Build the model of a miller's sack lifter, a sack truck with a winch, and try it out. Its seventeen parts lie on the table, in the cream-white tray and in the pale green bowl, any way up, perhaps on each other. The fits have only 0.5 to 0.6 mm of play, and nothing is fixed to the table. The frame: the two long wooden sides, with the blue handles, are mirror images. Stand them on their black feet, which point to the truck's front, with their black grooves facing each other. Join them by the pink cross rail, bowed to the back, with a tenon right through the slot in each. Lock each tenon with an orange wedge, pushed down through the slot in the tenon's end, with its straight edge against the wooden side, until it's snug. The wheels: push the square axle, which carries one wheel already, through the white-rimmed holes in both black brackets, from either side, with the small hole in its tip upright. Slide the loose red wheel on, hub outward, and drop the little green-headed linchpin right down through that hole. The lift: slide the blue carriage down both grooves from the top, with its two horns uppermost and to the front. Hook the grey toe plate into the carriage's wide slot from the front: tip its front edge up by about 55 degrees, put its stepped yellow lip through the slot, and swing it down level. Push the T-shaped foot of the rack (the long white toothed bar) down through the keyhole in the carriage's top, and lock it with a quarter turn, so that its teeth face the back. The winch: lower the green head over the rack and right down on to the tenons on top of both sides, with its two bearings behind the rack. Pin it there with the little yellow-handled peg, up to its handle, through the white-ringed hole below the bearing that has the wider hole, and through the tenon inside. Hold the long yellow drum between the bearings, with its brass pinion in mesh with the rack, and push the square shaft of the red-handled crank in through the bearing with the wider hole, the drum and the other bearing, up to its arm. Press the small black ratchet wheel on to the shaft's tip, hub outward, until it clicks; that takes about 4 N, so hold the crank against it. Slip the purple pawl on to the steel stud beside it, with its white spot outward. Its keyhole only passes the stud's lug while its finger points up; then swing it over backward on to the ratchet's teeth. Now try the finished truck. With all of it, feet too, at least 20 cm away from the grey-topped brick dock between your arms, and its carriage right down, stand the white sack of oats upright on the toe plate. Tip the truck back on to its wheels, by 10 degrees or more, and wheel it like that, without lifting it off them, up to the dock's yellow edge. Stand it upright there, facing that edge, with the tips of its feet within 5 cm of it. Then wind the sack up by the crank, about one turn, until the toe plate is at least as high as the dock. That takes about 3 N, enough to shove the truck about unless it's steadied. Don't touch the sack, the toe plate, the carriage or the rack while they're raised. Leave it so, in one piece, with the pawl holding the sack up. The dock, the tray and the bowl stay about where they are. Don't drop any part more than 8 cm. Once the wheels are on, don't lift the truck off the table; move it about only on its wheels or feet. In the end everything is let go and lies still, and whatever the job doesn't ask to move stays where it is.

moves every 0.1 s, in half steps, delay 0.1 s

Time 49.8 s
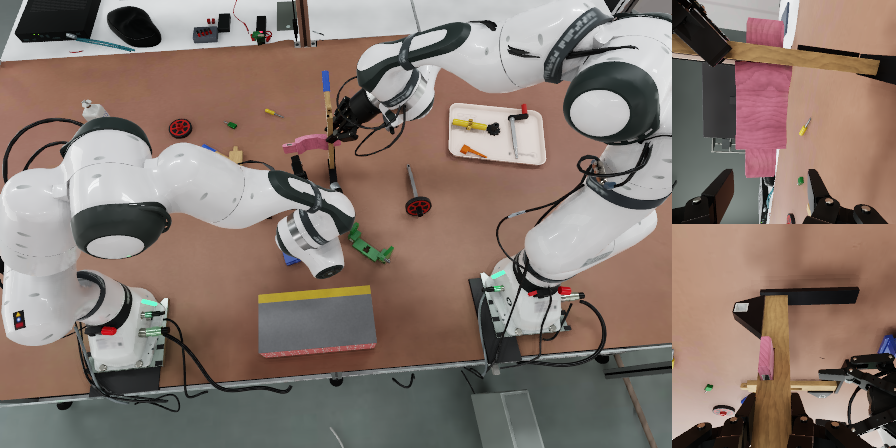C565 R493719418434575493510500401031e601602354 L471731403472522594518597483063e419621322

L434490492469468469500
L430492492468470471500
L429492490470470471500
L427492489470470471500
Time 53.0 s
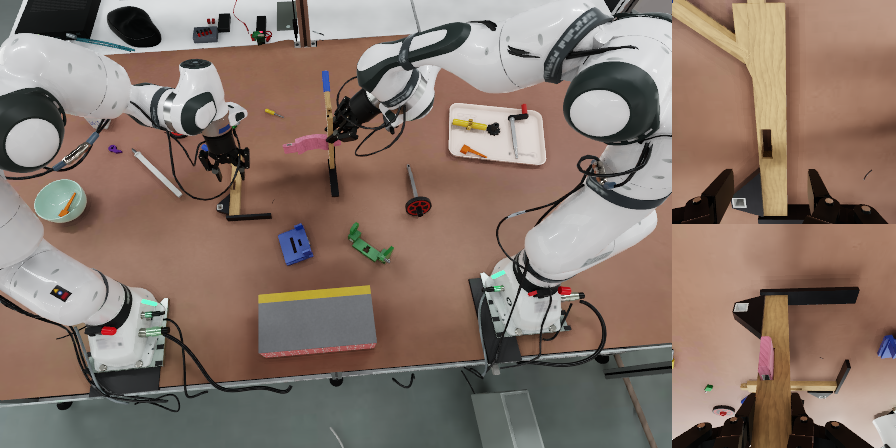C565 R493719418434575493510500401031e601602354 L421748401502597474600500507063e379604339

L495504486
L495504488
L497502490
L499500494
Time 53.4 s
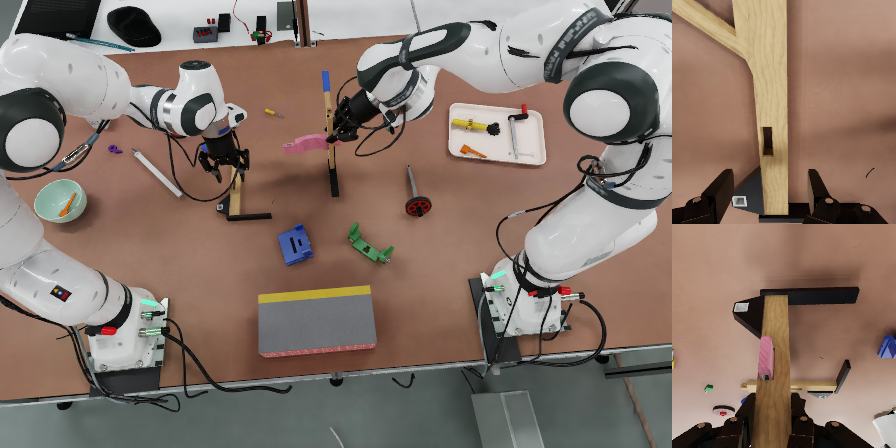C565 R493719418434575493510500401031e601602354 L421749400502596473600500507063e379604339

hold
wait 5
L498514496
L499528492
L499534492
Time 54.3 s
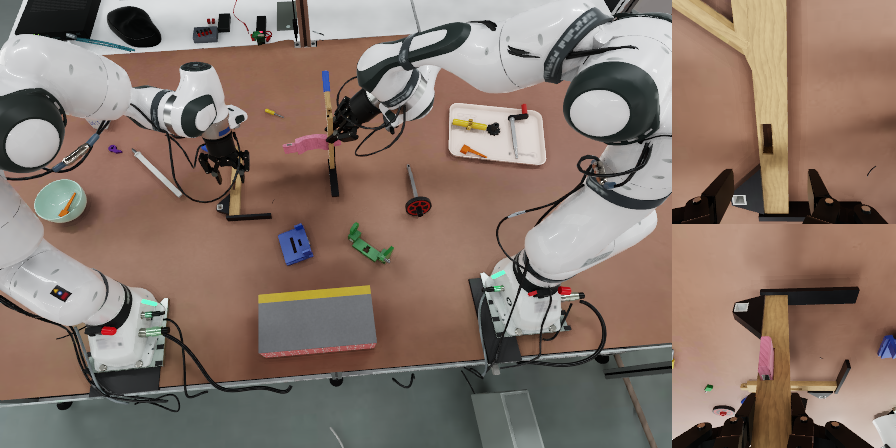C565 R493719418434575493510500401031e601602354 L421749399502596473600500507063e379604339

L499540492
L501540494
L502540496
L504536498
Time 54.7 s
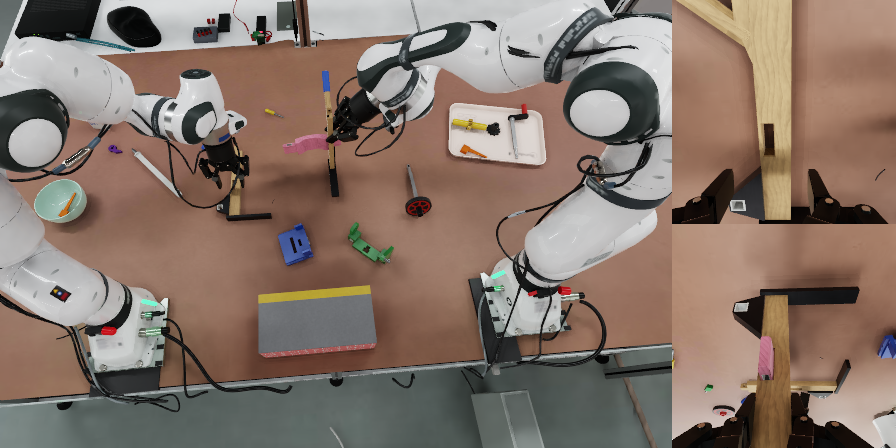C565 R493719418434575493510500401031e601602354 L420753397502596473600500507063e380604340

L504534498
L506532499
L506532499
L506530499
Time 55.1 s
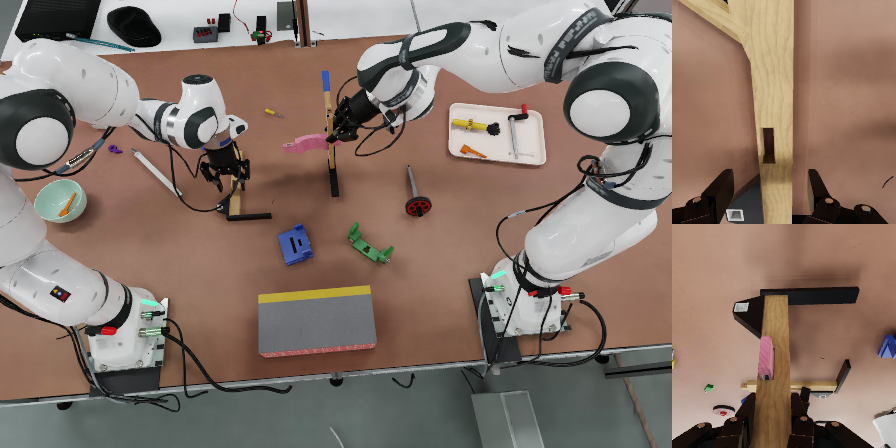C565 R493719418434575493510500401031e601602354 L420756396502596473600500507063e381606341

L506524501
L506520501
L506516503
L506514503
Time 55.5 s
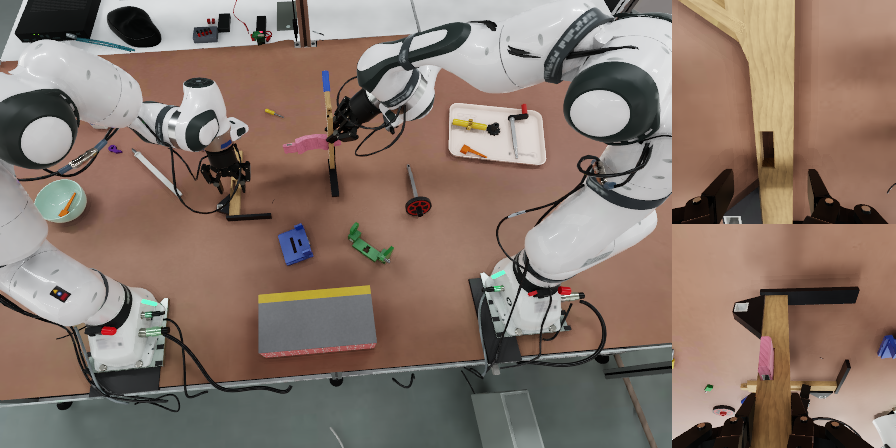C565 R493719418434575493510500401031e601602354 L420758396502596473600500507063e381606342

L506512503
L506512503
L506512503
L506510503
L504506504
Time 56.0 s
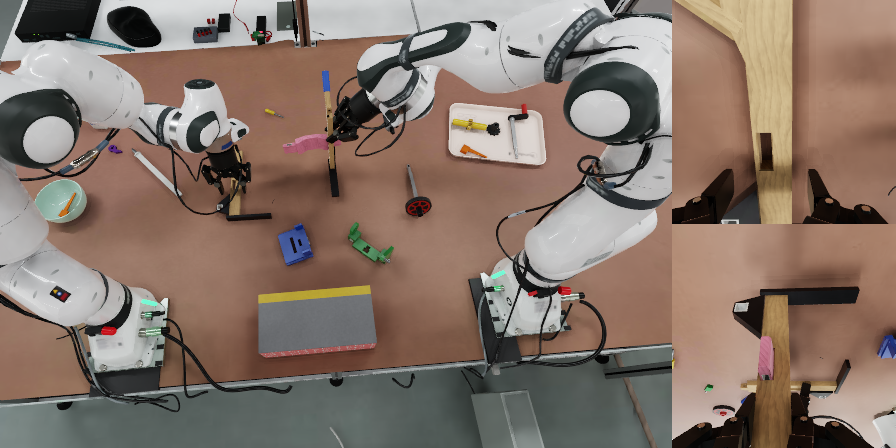C565 R493719418434575493510500401031e601602354 L421759395502596473600500507063e382607343

L504502504
L501498506
L501496506
L500498504
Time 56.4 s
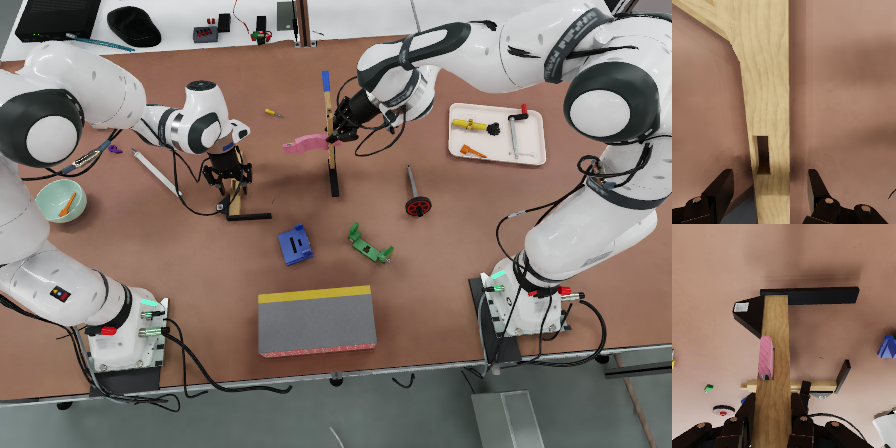C565 R493719418434575493510500401031e601602354 L421760396502596473600500506063e382607343

hold
hold
hold
hold
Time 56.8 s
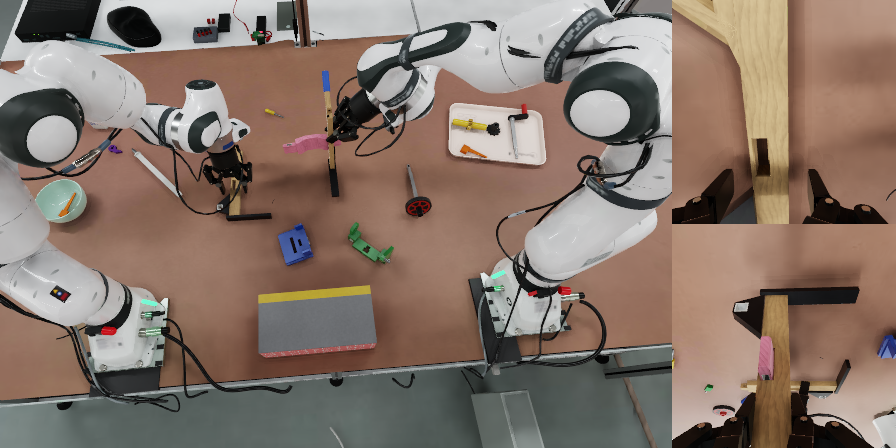C565 R493719418434575493510500401031e601602354 L421760396502596474600500507063e382607343

hold
L500498498500500500460
L500498498500500500460
L500498498500500500460
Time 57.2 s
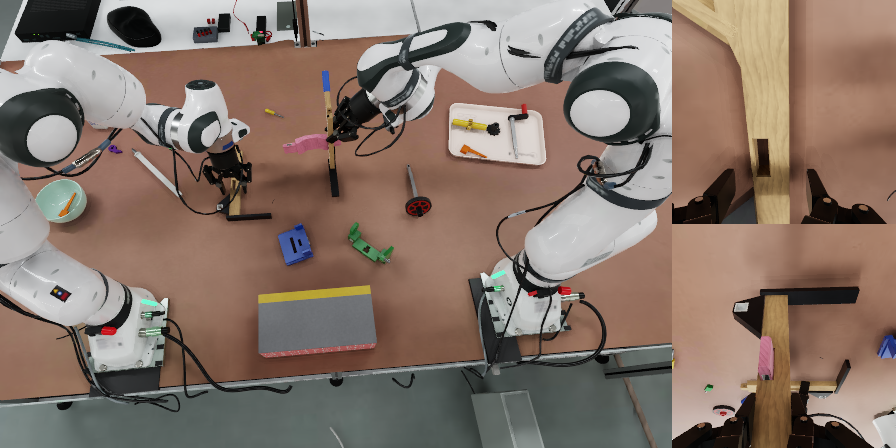C565 R493719418434575493510500401031e601602354 L421760396502596473600500507053e382607344

L500498498500500502460
L498498498500500502469
L498498500500500502469
L498498500500500502469
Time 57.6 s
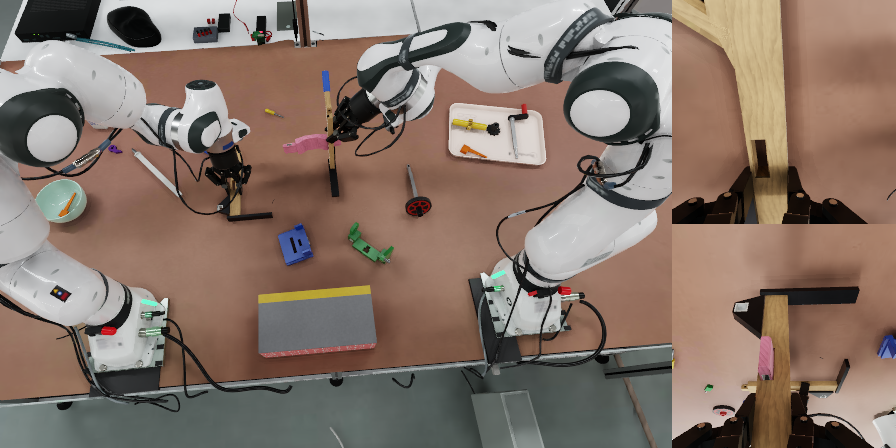C565 R493719418434575493510500401031e601602354 L421760396502596473600500507031e382607344

hold
hold
hold
hold
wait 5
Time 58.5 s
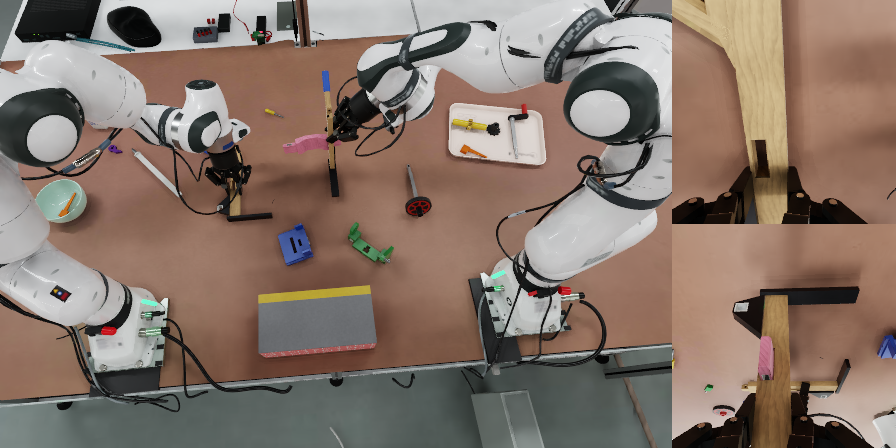C565 R493719418434575493510500401031e601602354 L421760396502596473600500507031e382607344

hold
L498490500
L498480500
L500464500
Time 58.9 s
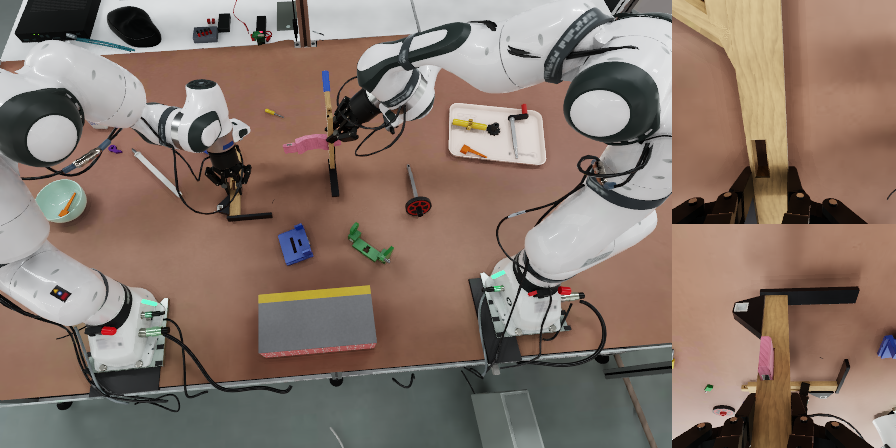C565 R493719418434575493510500401031e601602354 L421760396502596473600500507031e382607343

L500448500
L498438498
L496432496
L495448493
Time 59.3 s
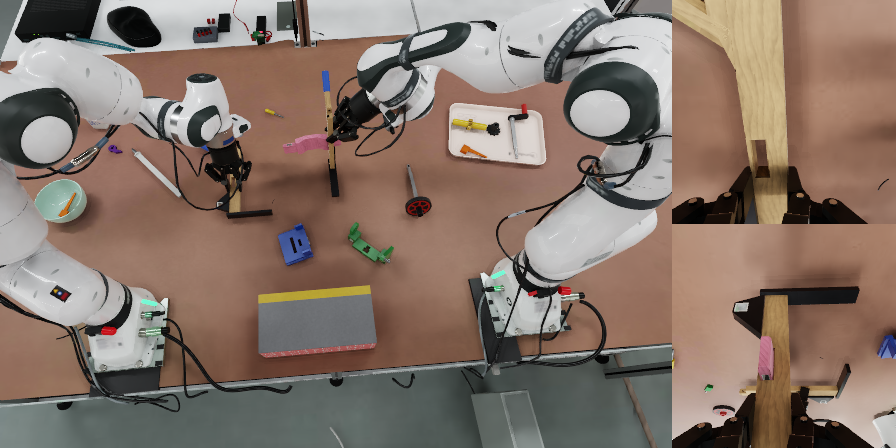C565 R493719418434575493510500401031e601602354 L422755397501596472600501507031e381606342

L493464493
L493480493
L491488491
L491492491
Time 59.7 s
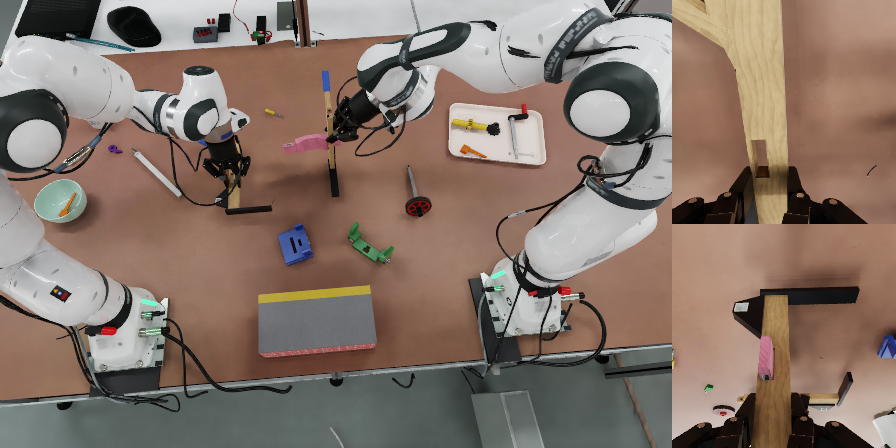C565 R493719418434575493510500401031e601602354 L422751397501596473600500507031e380604339

L491492491
L493492491
L495492493
L498494498
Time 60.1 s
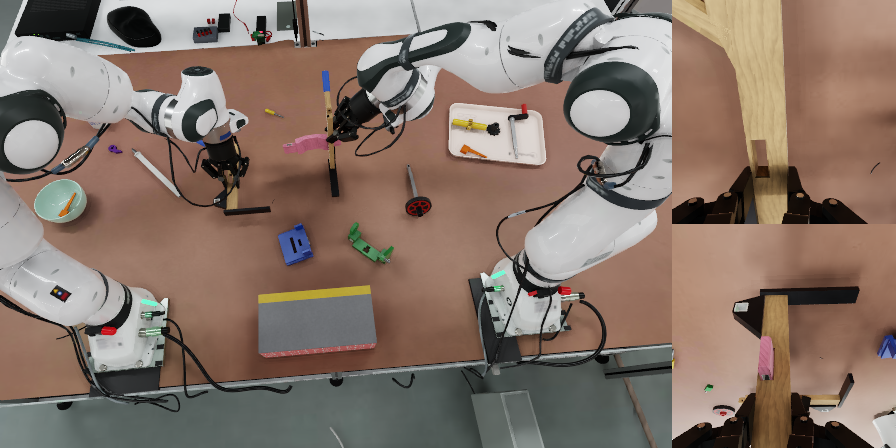C565 R493719418434575493510500401031e601602354 L421750396501596473600501507031e379604338

hold
hold
L502504502
L502504502
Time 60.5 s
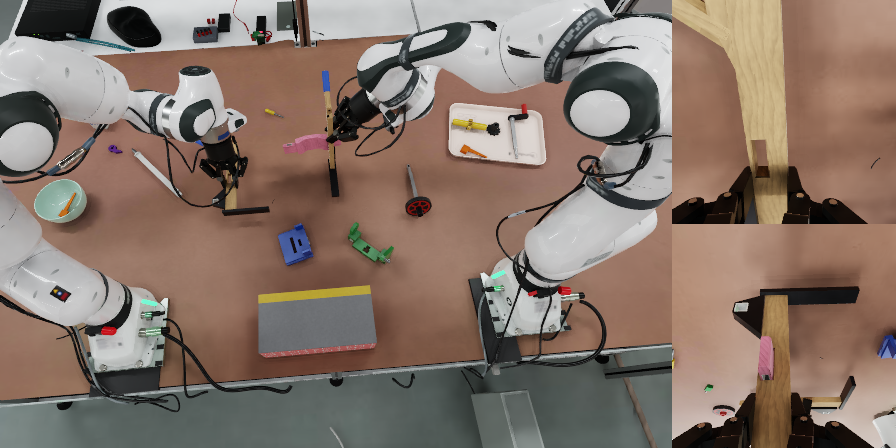C565 R493719418434575493510500401031e601602354 L421749396501596473600500507031e378603337

L502504504
L502504504
L502504504
L502504504
L502504502
L502504502
L500504502
L500504502
L500504502
L500504502
L500504502
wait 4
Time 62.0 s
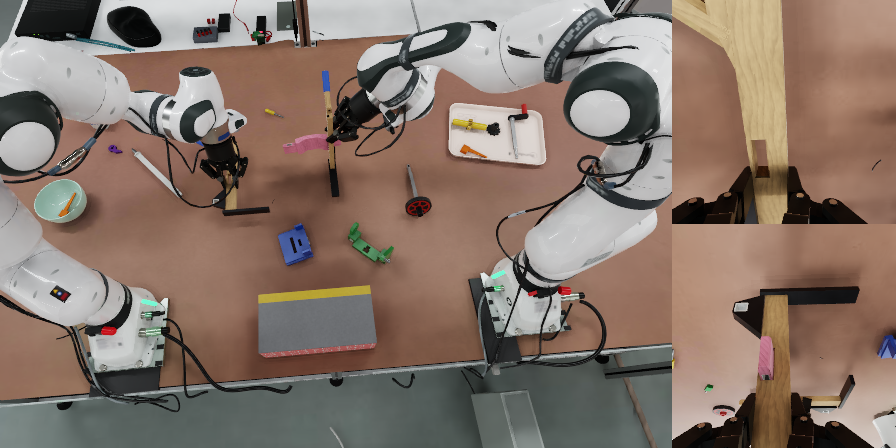C565 R493719418434575493510500401031e601602354 L421750396501596473600501507031e379603337

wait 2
L506484505509508493490
L509470507517516485490
L514454505526524478490
L512438495531528473490
L515426485533528469490
